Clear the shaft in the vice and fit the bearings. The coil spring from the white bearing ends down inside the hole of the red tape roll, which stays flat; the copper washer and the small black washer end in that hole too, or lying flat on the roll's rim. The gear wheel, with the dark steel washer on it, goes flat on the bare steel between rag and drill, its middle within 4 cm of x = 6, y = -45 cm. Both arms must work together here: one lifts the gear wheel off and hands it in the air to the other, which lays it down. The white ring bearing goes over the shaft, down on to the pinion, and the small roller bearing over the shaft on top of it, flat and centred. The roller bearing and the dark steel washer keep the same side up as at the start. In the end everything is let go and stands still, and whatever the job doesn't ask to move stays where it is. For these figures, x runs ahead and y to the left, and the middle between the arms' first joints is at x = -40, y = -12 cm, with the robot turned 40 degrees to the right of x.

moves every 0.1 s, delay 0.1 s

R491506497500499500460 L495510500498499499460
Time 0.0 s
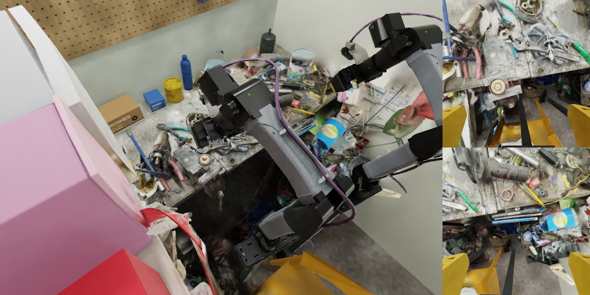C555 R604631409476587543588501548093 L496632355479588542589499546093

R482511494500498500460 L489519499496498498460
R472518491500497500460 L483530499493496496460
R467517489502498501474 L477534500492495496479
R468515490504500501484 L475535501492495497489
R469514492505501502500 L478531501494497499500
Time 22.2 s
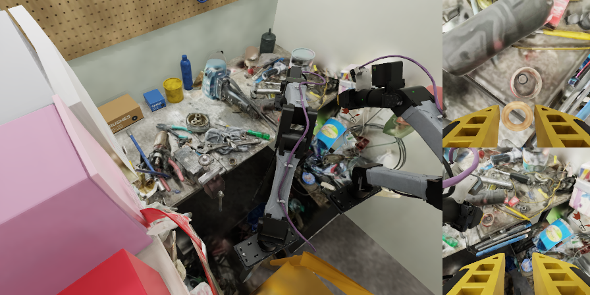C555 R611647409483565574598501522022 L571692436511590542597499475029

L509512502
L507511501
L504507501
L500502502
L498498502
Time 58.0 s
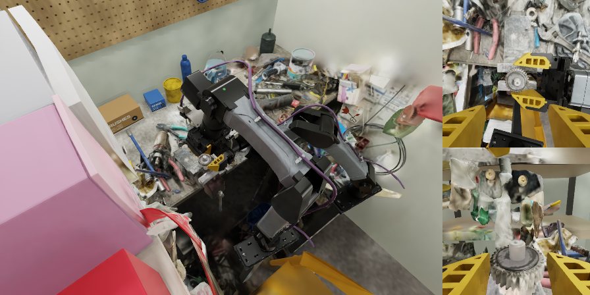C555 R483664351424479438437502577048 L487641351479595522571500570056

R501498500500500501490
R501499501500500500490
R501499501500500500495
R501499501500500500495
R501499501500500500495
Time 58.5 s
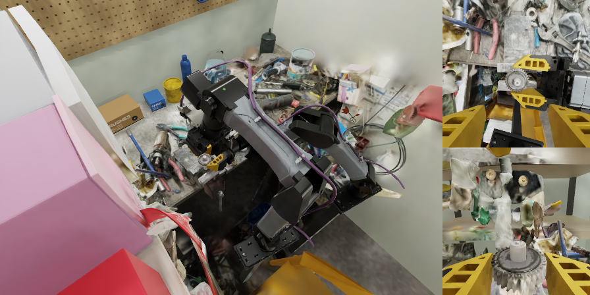C555 R483664350424479438436502577044 L487641351479595522571500570056

R501499501500500500505
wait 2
R501495500
R502491500
R502484500
R502478500
R502471500
R502464500
R502458500
R502453500
R502456500500502503500
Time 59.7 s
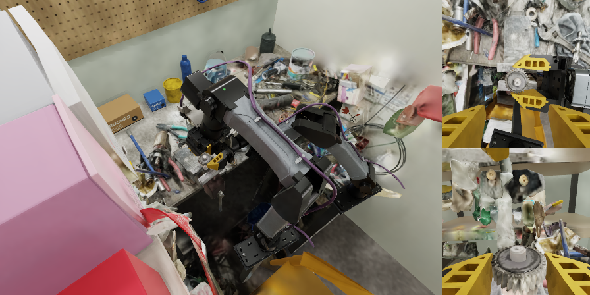C555 R483662350425481437435504576044 L487641351479595522571500570056

R501463500500502504500
R501471500500501503500
R501475500500501503500
R502475500500501503500
R501475500500501503500
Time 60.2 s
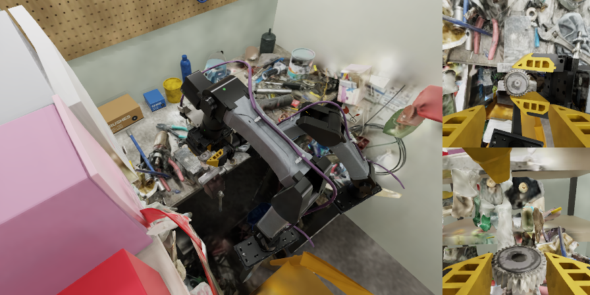C555 R483658350424481437436504577044 L487641351479595522571500570056

R501476500500501503500
R502479499501501504500
R502487499
R500497499
R500502499
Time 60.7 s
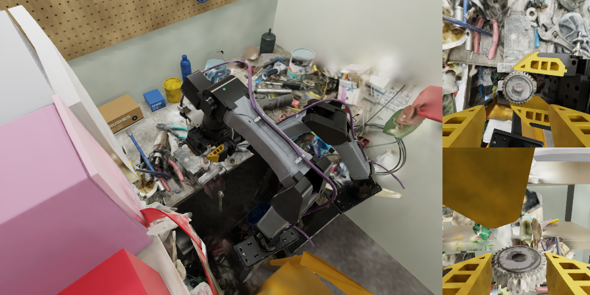C555 R483651351424479439437502578044 L487641351479595522571500570056

R499503499
R499503499
R499503499
R500504499
R500504499
R500504499
R500504499
R500504499
R500504499 L499507502500499500495
R500504499 L498514504499499500495
R500504499 L497519506
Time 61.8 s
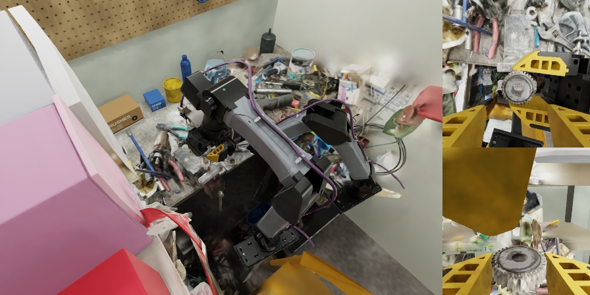C555 R483651351424478439437501578044 L487642351480596521571500570053

R500504499 L494517508
R500504500 L494512509502499502500
R500504500 L494507509503499503500
R500504500 L494505509503499503500
R500503500 L495505508503500503500
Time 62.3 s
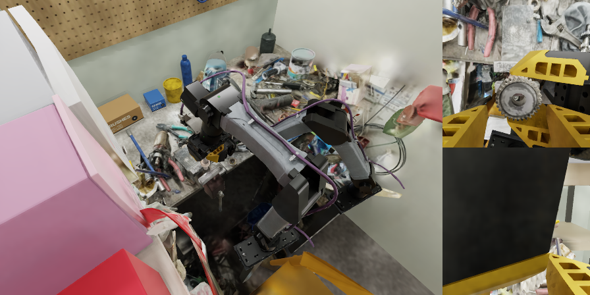C555 R483651351424478439437501577044 L487649351482597519571500570052

R500503500 L495503507503500502500
R500503500 L496504507502500502500
R500503500 L496504507502500502500
R500503500 L496507507
L496505506
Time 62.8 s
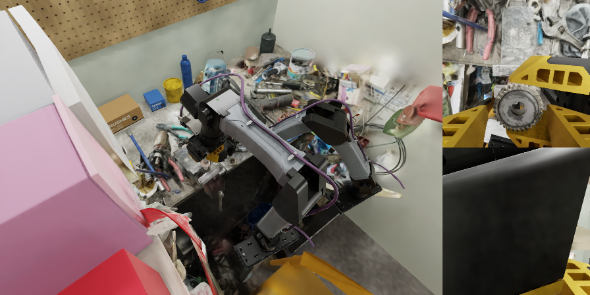C555 R483651351424479439437502577044 L486652352481596519571500570052

L496501506502500502500
L497499506502500502500
L497499505
L498499505
L498499504502500502495
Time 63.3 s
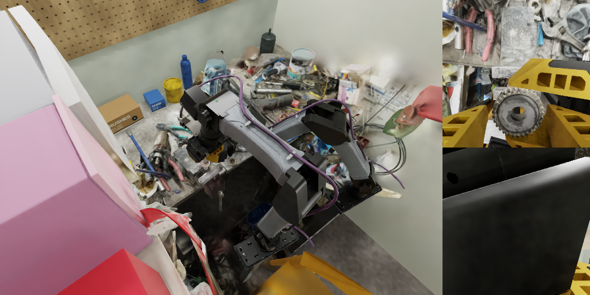C555 R483652351424479439437502577044 L486653353481596520571500570052

L498499504502500501495
L499499503501500501490
L500499502501500501490
L501499501500500500490
L500499500500499500490
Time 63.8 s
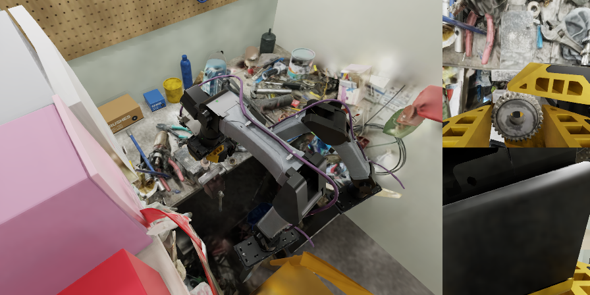C555 R483652351424479438437502577044 L485653353480596521571499570042

L500499500500499500495
L500499500500499500495
L500499500500499500495
L500499500500499500505
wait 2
R500500500500500500522
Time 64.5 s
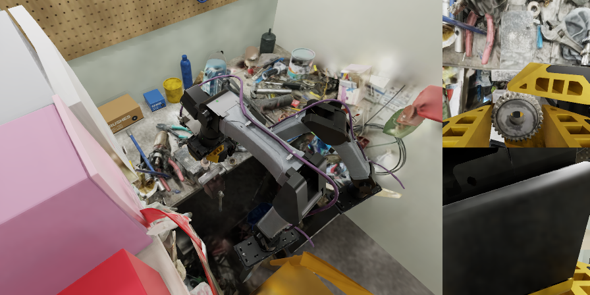C555 R483652351424479438437501577044 L485653353480596521571499570042

R500500500500500500522
R500501500500500499514
hold
hold
hold
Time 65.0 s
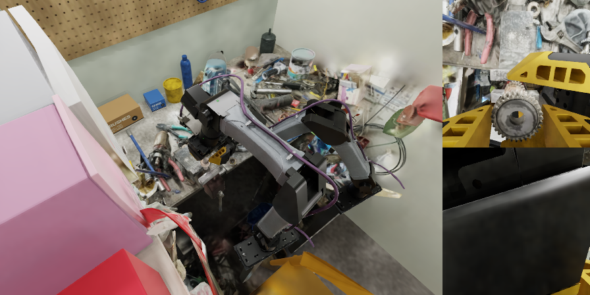C555 R483651351424478438437501577065 L486653354480596521570499571042

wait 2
R508504507
R516506513
R528509521
R537507527
R536498526
R539487522501502503500 L497499508500502500500
R543480516503503502500 L495499516500503500500
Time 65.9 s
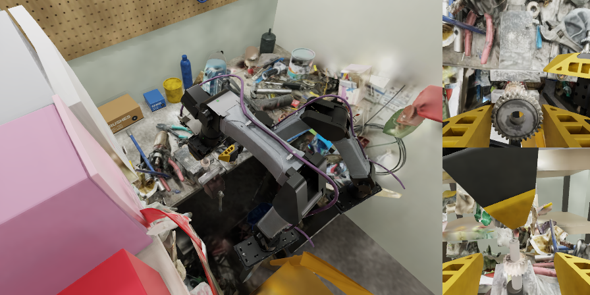C555 R492660359422482440438506579065 L485653354480596521571499571042

R546476513504505501500 L493500521500504500500
R546473514505507501500 L493505530499505499500
R546476516506509500500 L494508538498507498500
R545484516505510497500 L493507545499508499500
R531491511504507497500 L496507532499506499500
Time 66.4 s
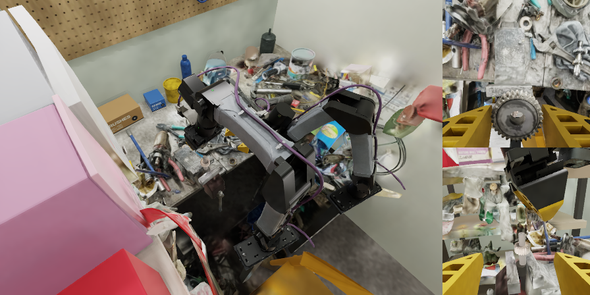C555 R507654364418485445444505583065 L482651362480595523574499567042

R531494511503507495500 L501511531499506499500
R534497512503508493500 L504513535499507499500
R543498514503510492500 L504516546499509499500
R532495511503508495500 L503516537499506499500
R532497510503507495500 L505519535500506499500
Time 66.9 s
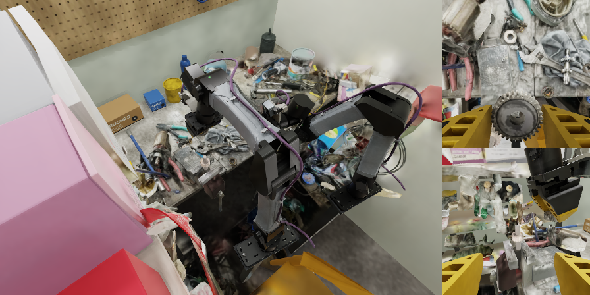C555 R522650371410492457456503590065 L483654377483596524581500559042

R534502510501508492500 L508520536501506500500
R543502511501509491500 L510521544502507500500
R533499509502507494500 L507518538502505500500
R532500507502506493500 L507520538501505500500
R533507507500506491500 L507520539502505500500
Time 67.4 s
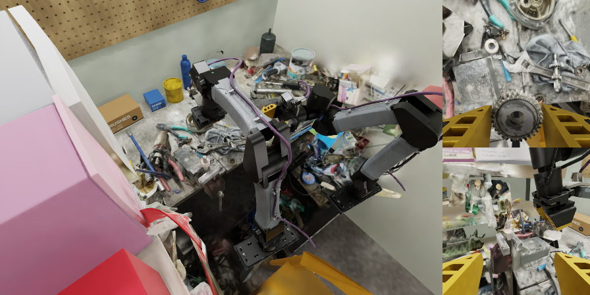C555 R534645377405498468468500595065 L487660388486596524586500551042

R540507508500507490500 L510522546502506501500
R532505505500506493500 L509520537502505500500
R524507500499503494500 L509522537501505500500
R519511498497502494500 L508522538501505500500
R520510500497502494500 L511524546502506500500
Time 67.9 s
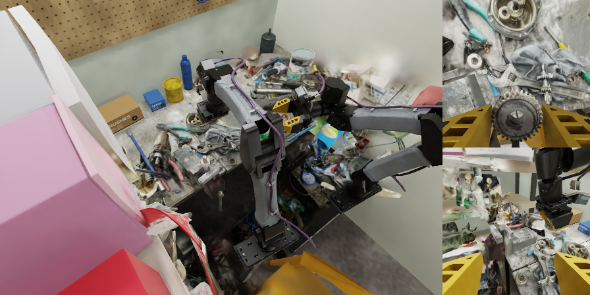C555 R545644381403505477477499597065 L490665399488596525590500545042

R517506499498501496500 L510522536501505500500
R512505496 L511524535501505500500
R507504494 L511523537502506500500
R506503495 L512525545503507501500
R505501495 L511523536502506500500
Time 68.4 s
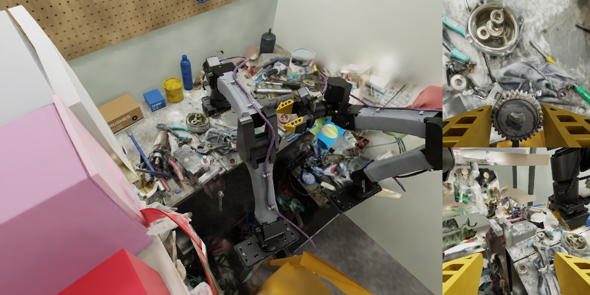C555 R548646382403509480480502598065 L494671412489596527592500538042

R505500496 L513527535503506500500
R504500496 L513529536505507501500
R503501497 L513531543507508502500
R502502498 L511526537507507501500
R501502499 L511532535505505500500
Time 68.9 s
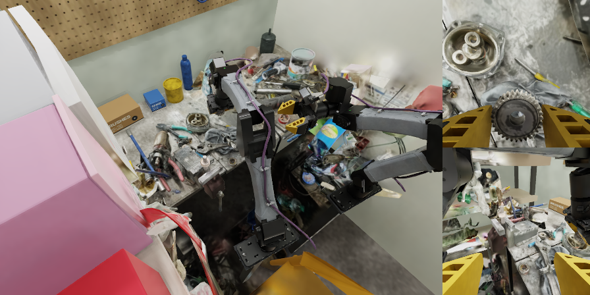C555 R549646381403509478478501598065 L498678422490595531595500531042

L510535533505504500500
L510538533504503499500
L511545530501503498500
L511548527498502498500
L510545523498501498500
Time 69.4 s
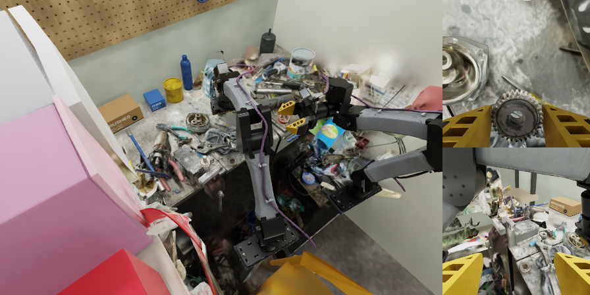C555 R550646381403509478478502598065 L500688431490594533596501527042

L510542518497500498500
L510537512497500497500
L508532511497499498500
L508529506497499498500
L508528503496499497500
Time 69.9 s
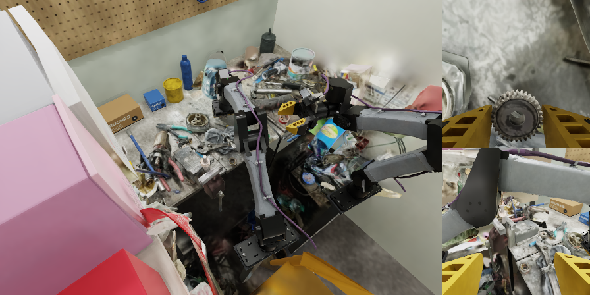C555 R550646380403509478478502598065 L502700437491595531597501525042

L508528500496499497500
L507528500496499497500
L507529499496499497500
L507529499497499498500
L507530500497499498500
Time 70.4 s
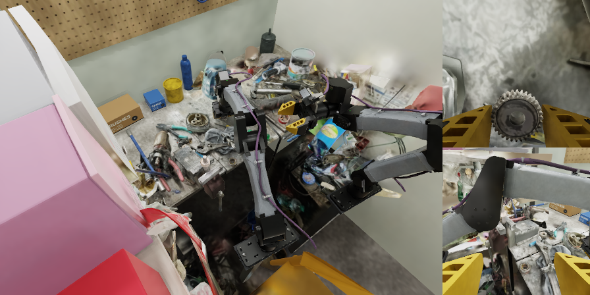C555 R550646380403509478478502598065 L502703438492595530597501525042

L507528500497499498500
L507527500497499498500
L507527499497499498500
L507527499497499498500
L507526499497499498500
